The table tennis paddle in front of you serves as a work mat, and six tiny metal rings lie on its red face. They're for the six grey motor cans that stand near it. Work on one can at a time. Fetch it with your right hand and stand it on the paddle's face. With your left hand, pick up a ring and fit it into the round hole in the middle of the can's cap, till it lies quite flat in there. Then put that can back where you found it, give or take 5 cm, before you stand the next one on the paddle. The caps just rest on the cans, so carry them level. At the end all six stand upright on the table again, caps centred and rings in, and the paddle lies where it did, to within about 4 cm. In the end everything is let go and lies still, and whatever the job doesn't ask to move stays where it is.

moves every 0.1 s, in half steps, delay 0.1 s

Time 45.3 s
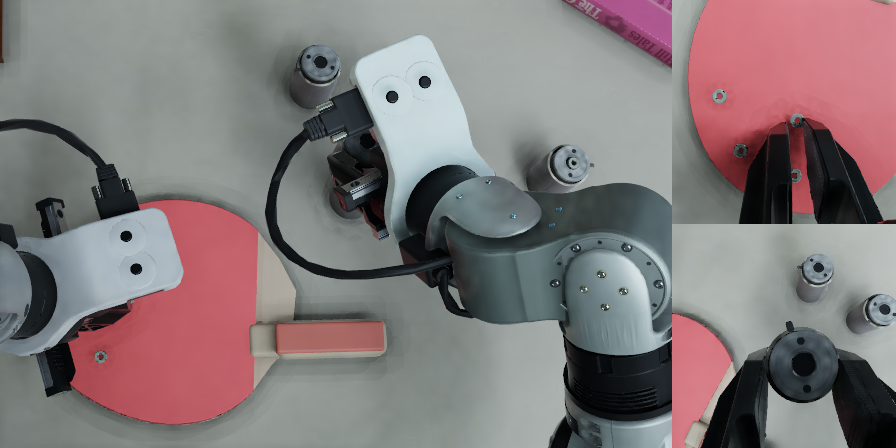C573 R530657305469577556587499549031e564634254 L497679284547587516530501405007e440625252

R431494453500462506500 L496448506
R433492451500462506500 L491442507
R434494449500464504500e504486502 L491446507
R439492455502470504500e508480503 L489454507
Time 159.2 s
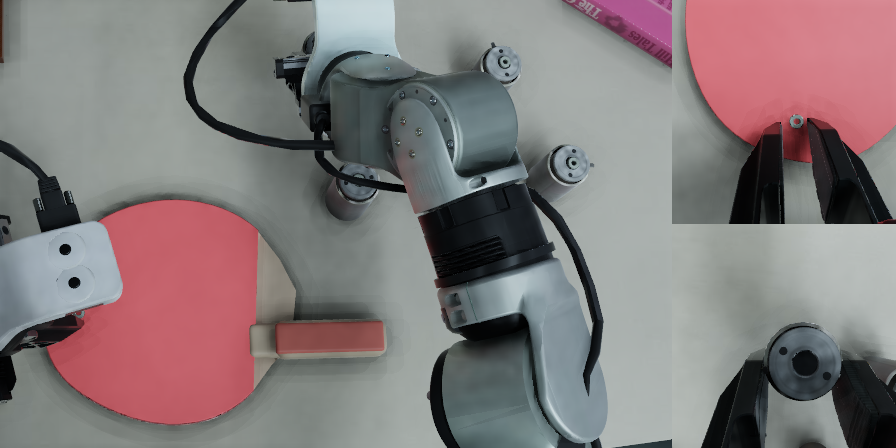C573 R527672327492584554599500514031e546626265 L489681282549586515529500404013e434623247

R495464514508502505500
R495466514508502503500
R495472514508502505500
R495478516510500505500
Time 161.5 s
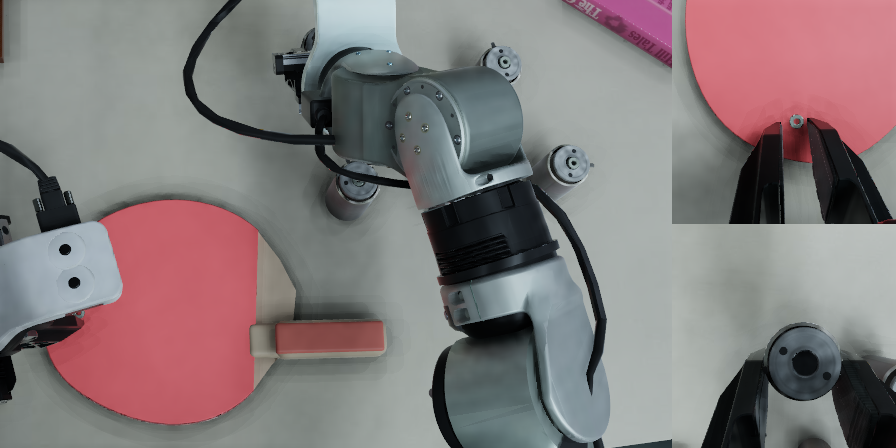C573 R527672327492584553599501514031e548626264 L489681282549586515529500404013e434623247

R478474474510482503500
R461470455510466507500
R452466446508458507500
R452466444508454507500
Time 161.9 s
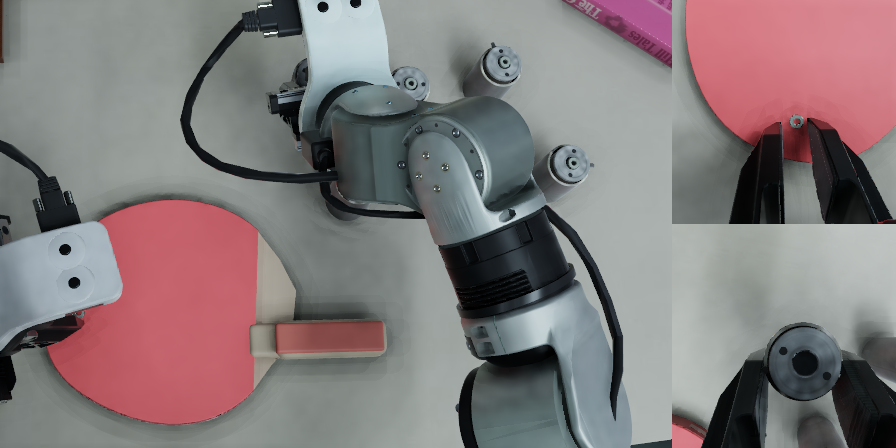C573 R524672318484584552596500529031e552630261 L489681282549586515529500404013e434623247

R454470446508452507500
R460472449508454507500
R460476447506454506500
R460480447506454506500
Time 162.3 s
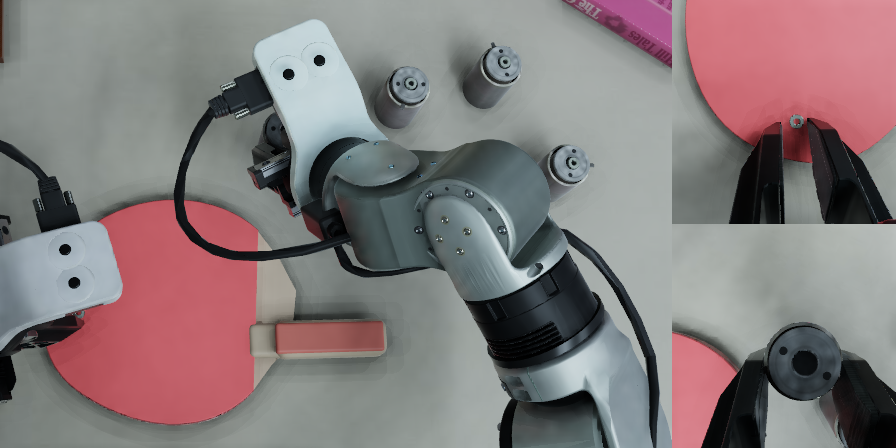C573 R519670308470584546584500554031e558631258 L489681282549586515529500404013e434623247

R462480447506456506500
R467482453506460504500
R471482458506464504500e523478494
R473484462506470504500e521478493
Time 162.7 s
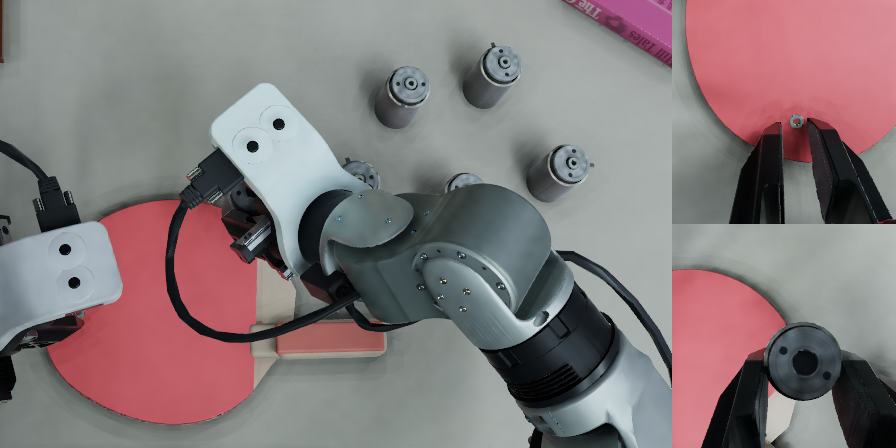C573 R513669298458584536568502574031e562631257 L489681282549586515529500404013e434623247

R473484464506474506500
R463484463503476510500
R472486470505482508500
R478496478504488506500
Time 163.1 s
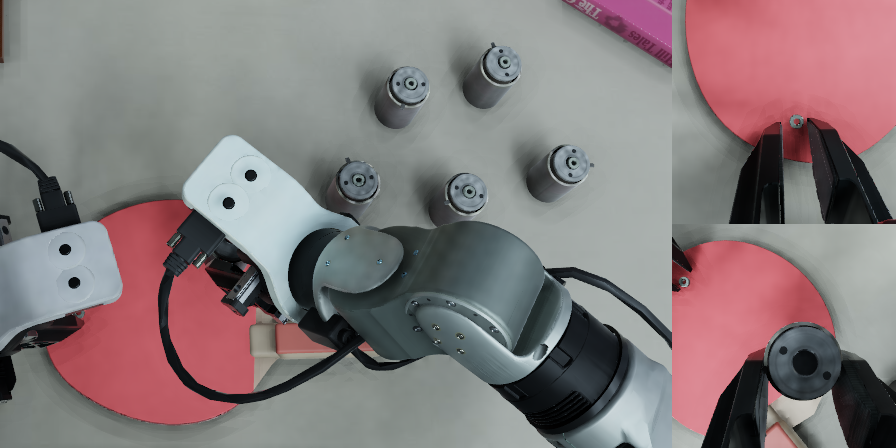C573 R510670291454583530556501583031e564629255 L489681282549586515529500404013e434623247

R481498485504492506500
R484502495506496506500
R488504501506500506500
R491502509508502507500 L500502500500498500495
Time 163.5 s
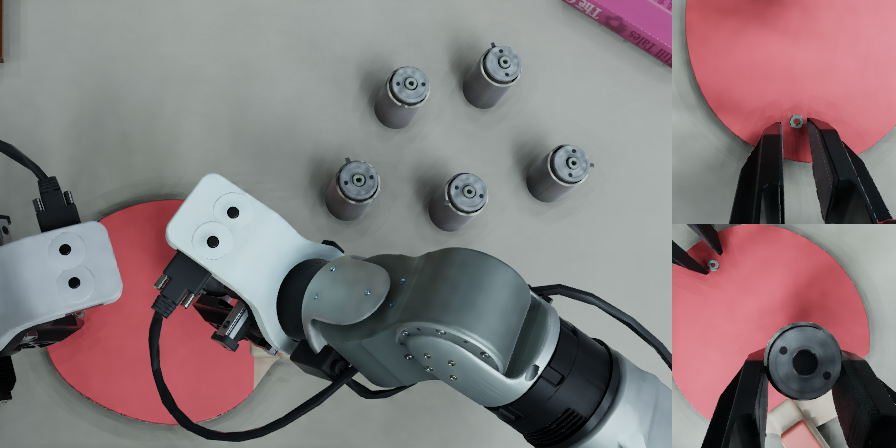C573 R509673287452584527553502585031e564631254 L489681282549586515529500404013e434623247

R491498511506502506500 L500502500500498500495
R491494513506500506500 L500502498500500500495
R491492513506500504500 L500502494498500500495
R493492514506502504500 L500502494498500500495
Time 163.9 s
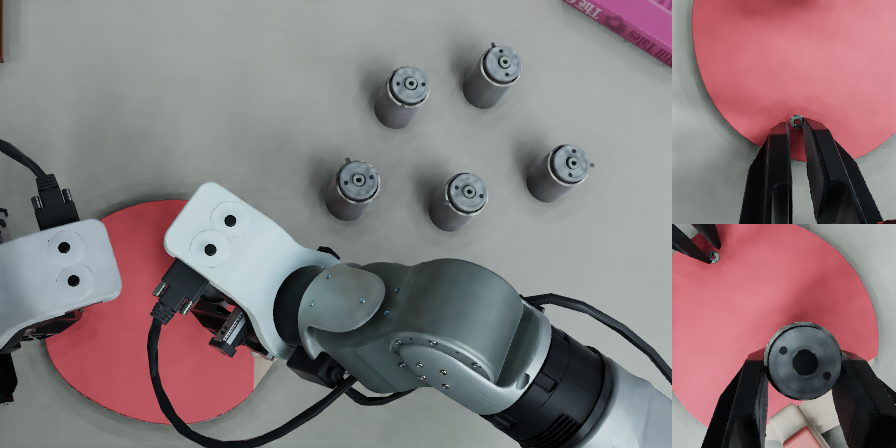C573 R508674287452583527552502585031e564632254 L489681283548586517530502405007e434624247

R493490514506504504500 L500502494498500500495
R495488514506504506500 L502490494496500500507
R493486514506502506500 L502476494
R493486514506502506514 L504464494
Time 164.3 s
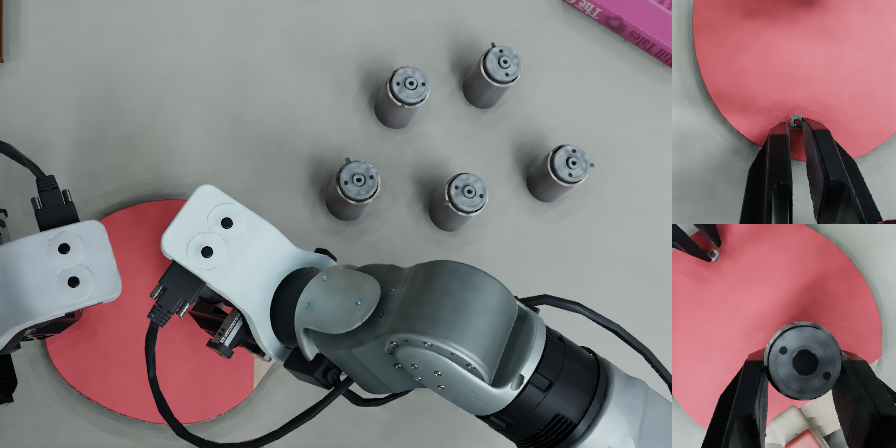C573 R508675286452583527553503585031e564632254 L488681282547587516531501405007e434623247

R495486514506502504514 L512454499
R495486514506502504509 L520452499
R497486512506502504500 L522454498
R495486514515502519500 L528456498
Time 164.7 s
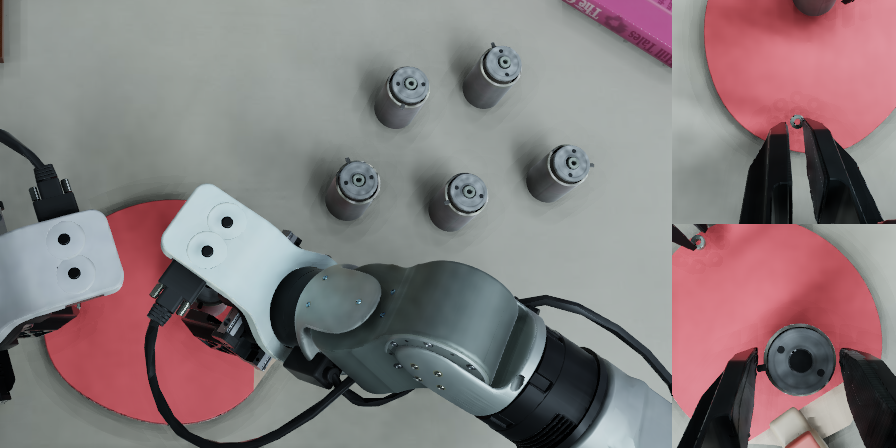C573 R508675287452583527553502585044e566633252 L489675282546587516531501405007e435620248

R493488516524502532500 L534460496
R491484517531502542500 L538462497
R482472523537500547500 L538464497
R486470523537500547500 L540466497
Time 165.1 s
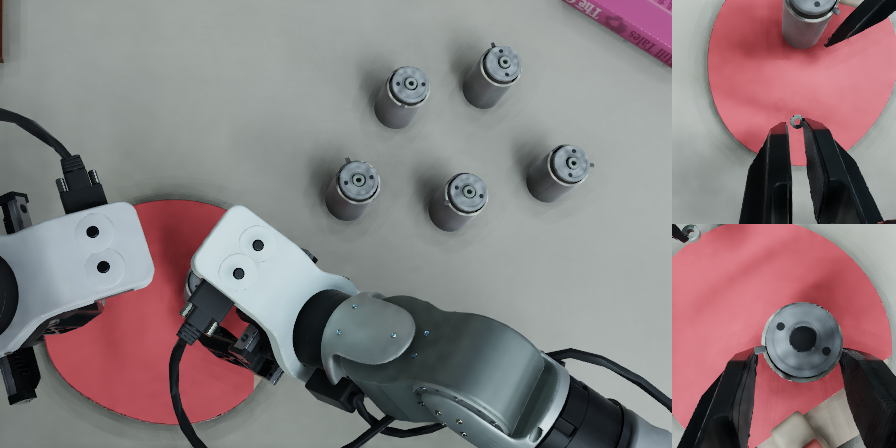C573 R508677286438570535554505584044e571636245 L494670282547587516531501405007e437618251

R486468523539500547500 L540468499
R488470521535500541500 L538468501
R492470523533500537500 L536468501
R495472520524500524500 L524476500
